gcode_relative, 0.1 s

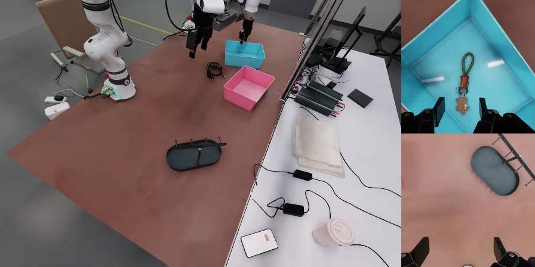R 550 -557 471, -10 -5 -99, -6 -100 6, 88. L 533 311 165, 0 3 -100, 28 96 3, 49. Camera 851 -1176 851, -23 56 -80, 89 45 6

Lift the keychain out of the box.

T2 G91 G1 X0.0 Y0.1 Z-17.9 A0.0 B0.1 C-0.2 S48.3
